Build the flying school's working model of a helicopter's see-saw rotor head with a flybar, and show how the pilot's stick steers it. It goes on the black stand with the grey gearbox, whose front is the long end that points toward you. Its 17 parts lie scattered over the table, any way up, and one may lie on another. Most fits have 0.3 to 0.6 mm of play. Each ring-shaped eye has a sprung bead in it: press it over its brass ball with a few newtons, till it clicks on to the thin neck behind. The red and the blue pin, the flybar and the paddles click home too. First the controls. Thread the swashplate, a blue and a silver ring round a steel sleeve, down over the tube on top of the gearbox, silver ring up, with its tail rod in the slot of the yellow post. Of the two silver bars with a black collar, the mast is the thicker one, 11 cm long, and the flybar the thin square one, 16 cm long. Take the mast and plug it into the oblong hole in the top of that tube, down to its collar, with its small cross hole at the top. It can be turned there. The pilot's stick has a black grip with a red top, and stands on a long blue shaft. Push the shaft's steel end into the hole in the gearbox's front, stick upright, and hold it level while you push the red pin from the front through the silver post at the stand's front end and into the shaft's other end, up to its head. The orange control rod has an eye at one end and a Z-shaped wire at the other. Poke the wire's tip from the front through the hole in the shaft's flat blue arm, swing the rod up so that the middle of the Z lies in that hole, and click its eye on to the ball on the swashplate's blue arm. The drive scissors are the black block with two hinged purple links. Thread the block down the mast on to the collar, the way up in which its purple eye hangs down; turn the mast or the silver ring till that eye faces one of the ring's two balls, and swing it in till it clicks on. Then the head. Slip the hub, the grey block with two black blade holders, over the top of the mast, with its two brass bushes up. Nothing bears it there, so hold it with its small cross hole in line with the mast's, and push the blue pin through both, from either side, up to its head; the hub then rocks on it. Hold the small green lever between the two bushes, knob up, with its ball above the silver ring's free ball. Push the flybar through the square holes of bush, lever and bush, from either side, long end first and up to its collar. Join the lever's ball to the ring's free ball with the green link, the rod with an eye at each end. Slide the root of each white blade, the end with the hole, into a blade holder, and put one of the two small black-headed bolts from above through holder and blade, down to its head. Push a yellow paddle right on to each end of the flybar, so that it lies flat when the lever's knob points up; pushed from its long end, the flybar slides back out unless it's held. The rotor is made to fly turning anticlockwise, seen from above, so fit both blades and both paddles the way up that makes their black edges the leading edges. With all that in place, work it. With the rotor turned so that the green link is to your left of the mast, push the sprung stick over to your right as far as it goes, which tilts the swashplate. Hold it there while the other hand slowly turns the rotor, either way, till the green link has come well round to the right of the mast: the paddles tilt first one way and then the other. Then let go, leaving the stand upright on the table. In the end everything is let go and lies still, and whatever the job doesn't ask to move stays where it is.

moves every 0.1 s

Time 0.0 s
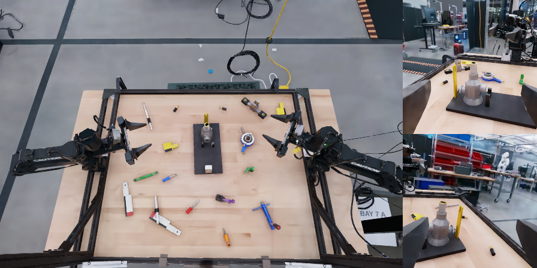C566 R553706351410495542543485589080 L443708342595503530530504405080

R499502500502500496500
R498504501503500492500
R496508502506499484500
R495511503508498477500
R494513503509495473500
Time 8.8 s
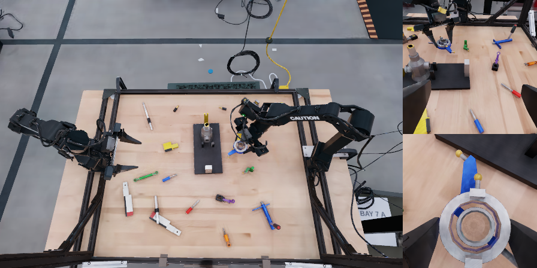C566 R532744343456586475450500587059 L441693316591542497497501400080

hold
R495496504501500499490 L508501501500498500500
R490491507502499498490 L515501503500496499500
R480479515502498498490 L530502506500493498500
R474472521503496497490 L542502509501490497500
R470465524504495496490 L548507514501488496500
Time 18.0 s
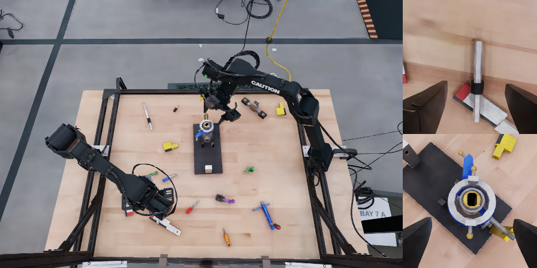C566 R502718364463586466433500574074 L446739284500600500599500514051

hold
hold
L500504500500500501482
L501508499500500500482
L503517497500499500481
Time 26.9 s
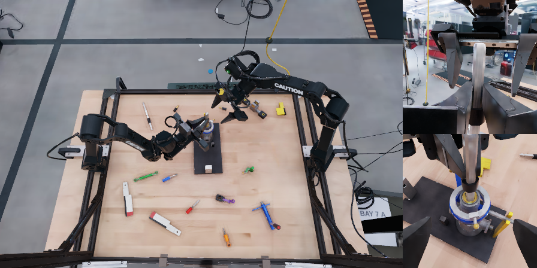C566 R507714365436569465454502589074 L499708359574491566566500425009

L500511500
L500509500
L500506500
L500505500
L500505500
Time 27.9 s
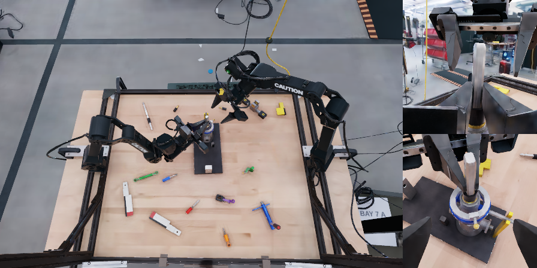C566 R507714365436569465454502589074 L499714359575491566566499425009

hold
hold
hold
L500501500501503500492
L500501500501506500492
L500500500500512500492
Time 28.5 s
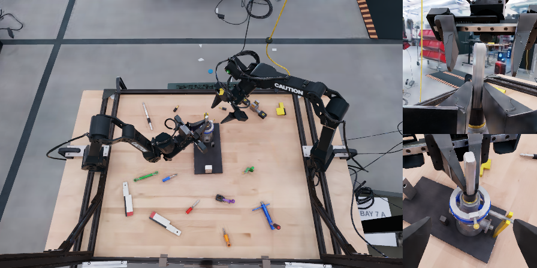C566 R507714365436569465454502589074 L499714359579490561561500421009

L500500499500516500492
L500501499500519500492
L501501499501520500492
L501501499500521500492
L500501499500520501492
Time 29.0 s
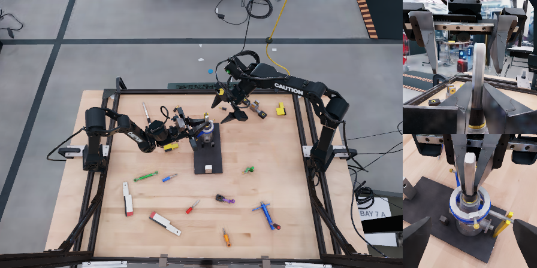C566 R507714365436569465454502589074 L499714359594490532532499405009

L500500499500519501492
L500500498501519500492
L500501498500514500492
L500500499500510500492
L500500500500504500492
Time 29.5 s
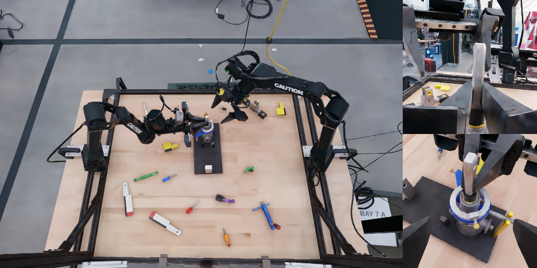C566 R507714365436569465454502589074 L499714358599490508508499400009

hold
hold
hold
hold
L500500500500500500517
L500501500500500500517
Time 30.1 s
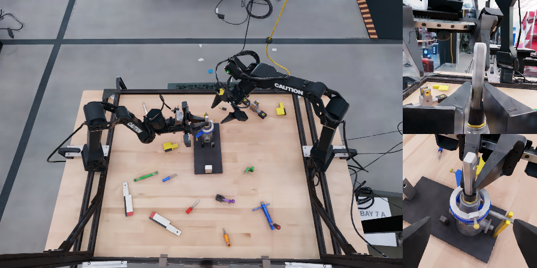C566 R507714365436569465454502589074 L499714358599491507507499400016

L501501500500500501514
hold
hold
hold
hold
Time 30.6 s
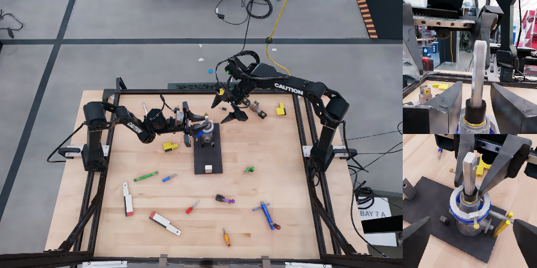C566 R507714365436569465454502589074 L499714358599491507507499400024

R500500493498501499500 L496500500
R500501486495503496500 L492502500
R501501469489507492500 L485503499
R502500458486510489500 L480503498
R505502450483513486495 L481502497
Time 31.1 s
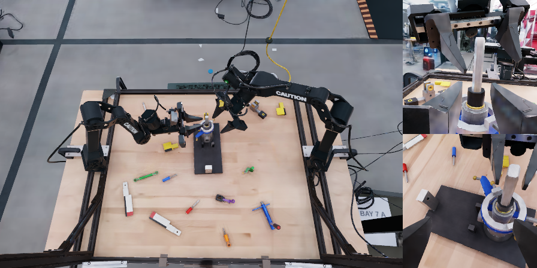C566 R507714352441571462465520591073 L493715358599491508508499400024

R507501448482514485495 L484501496
R511502447483515484494 L491498493499501501500
R514503447483515483500 L496497490
R517503449484516482495 L500494487498501503500
R519504450484517482500 L501493485498501504500
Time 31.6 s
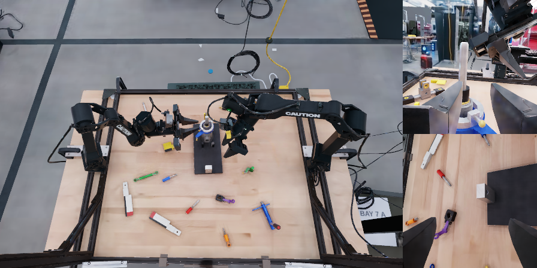C566 R513714328450575456496549587066 L489713354600493507507498400024

R523505452485518482495 L502495488498501504500
R526506453486518481500 L501496491499501503500
R529507455486518481495 L500498496
R530507458487519481500
R533508461488520480494
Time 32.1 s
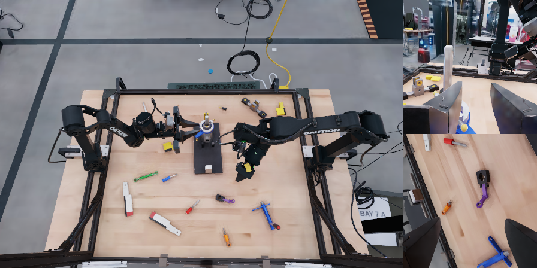C566 R527717304461579452540561569059 L490712350600497505505496400024

R534509464489520480500
R536510468490520481495
R537510470490520481500
R536511474491520481500
R536512476491520482500
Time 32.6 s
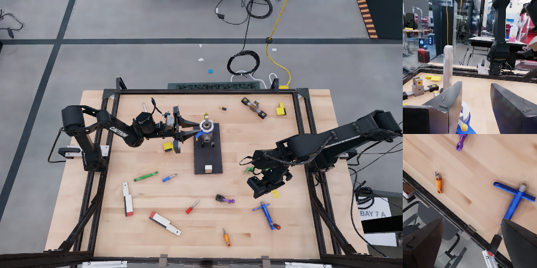C566 R545721288472583451578550539052 L490712350600497505505496400024

R532512478492520483500
R529511477493520483500
R523510475494520483500
R520510474494520483500
R518509476494518485500
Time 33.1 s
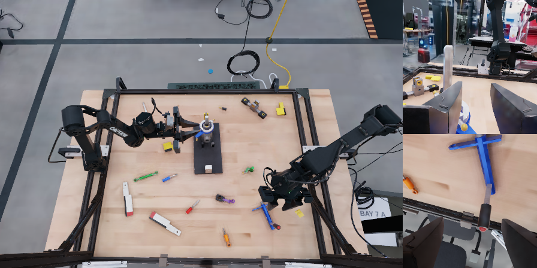C566 R560727275480585451597524500052 L490712350600497505505496400024

R517508479495517486500
R511506486497512490500
R507504491498507494500
R503503497499503498500
R501502499
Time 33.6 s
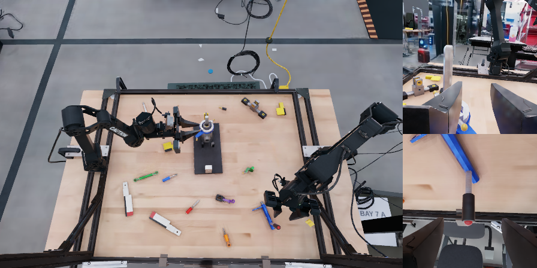C566 R564729269482585450598511485052 L490712350600497505505496400024

hold
hold
hold
hold
R499503497501500500484
R498507494501501500484
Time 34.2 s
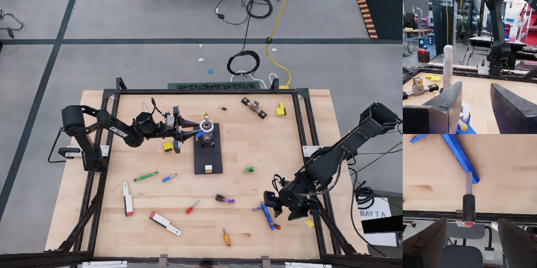C566 R564730269482585451598512485042 L490712350600497505505496400024

R495513489500501500485
R493518486499501500493
R493518485
R494516487
R496513491
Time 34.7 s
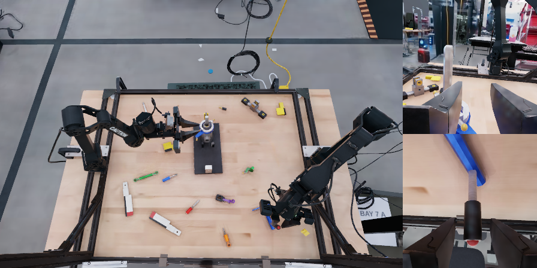C566 R561737263482585450598512484031 L490712350600497505505496400024

R498510494
R499507496
R499505497
R499503499500500500468
R500501501501500500468
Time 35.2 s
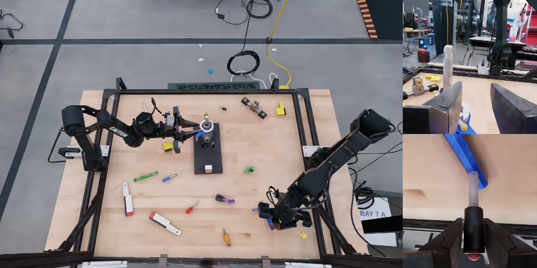C566 R561740261481585451598512484017 L490712350600497505505496400024

R500500500500500500481
R500500500500500500485
R500500500500500499485
R500500500500500500485
R500491500
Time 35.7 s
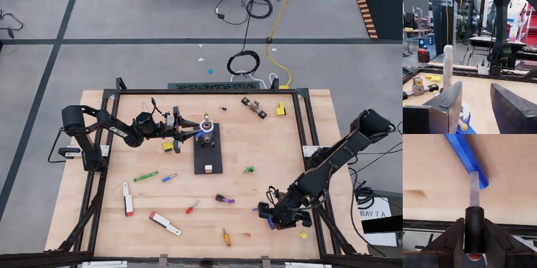C566 R561740261482585451598512484016 L490712350600497505505496400024

R501481500
R499475500
R499476500
R500485500
R501494500
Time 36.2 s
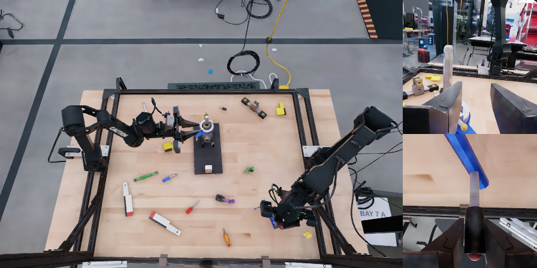C566 R561731261482585451598512484016 L490712350600497505505496400024

hold
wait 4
L500499496497500502509
L500499491494501504509
L496501481488502510514
L493501475484503514509
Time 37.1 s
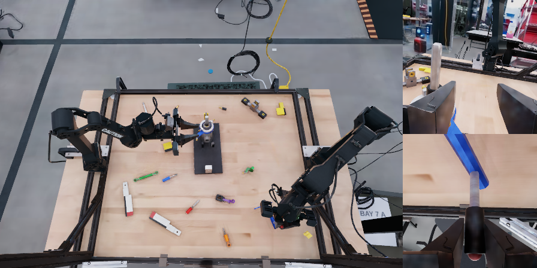C566 R561731261482585451598512484016 L489711347600503504505489401036

L488500473483503515514
L485500473484502514509
L487501478487501512506
L491504482489501511500
L501507484490500511500
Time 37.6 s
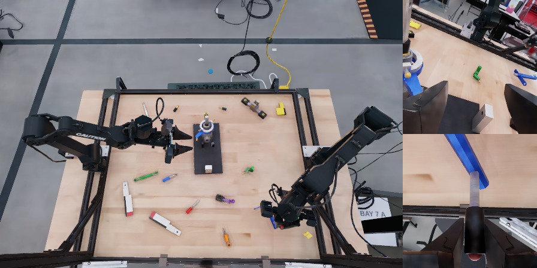C566 R561731261481585451598512484016 L483712335596528497507465407049

L510510482490500512500
L516516476489499516500
L519521469487498520500
L517525460486496525500
L515527455487495527500
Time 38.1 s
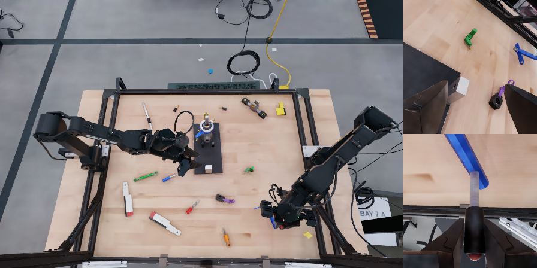C566 R561731261481585451598512484016 L491722318581559491526451417050

L507527451490493529500
L502527450493492529500
L493524448498491528500
L486522449501491527500
L478518452506490525500
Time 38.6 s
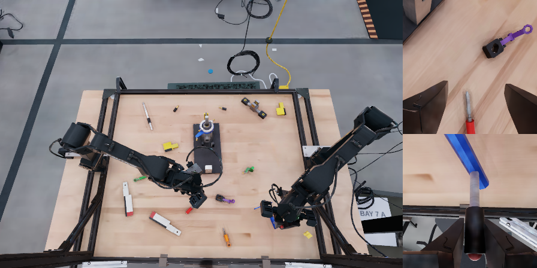C566 R561731261481585451598512484016 L490734295549587495556464425050

L473515454510489524500
L472510461512491520500
L473506468512493516500
L481503481509495509500
L488501489506496505500
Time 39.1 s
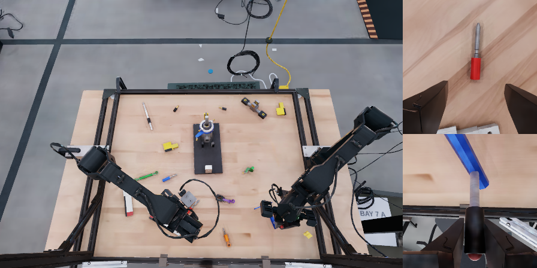C566 R561731261481585451598512484016 L477739276518597517573499431050

L496501496503498502500
hold
hold
hold
hold
L501504501499501500486
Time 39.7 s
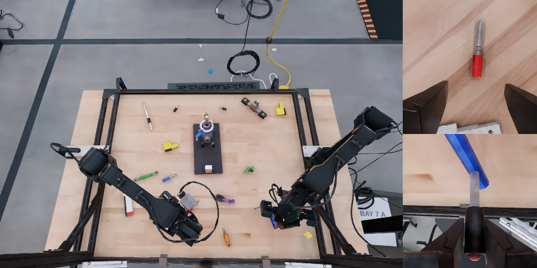C566 R561731261481585451598512484016 L476739276517597519573501432047

L503507501499502499486
L504517503500503500484
L506522504499504500491
L506523504499504500495
L505521504
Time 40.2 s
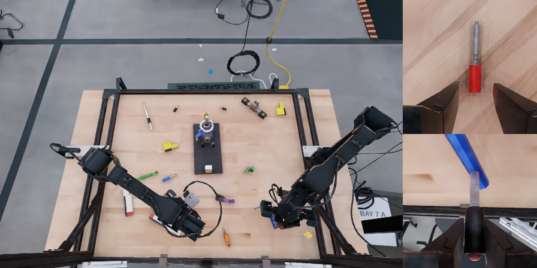C566 R561731261481585451598512484016 L479747277518597517570499429029

L503516502
L502512502
L501508502
L501505501
L500503500500501500471
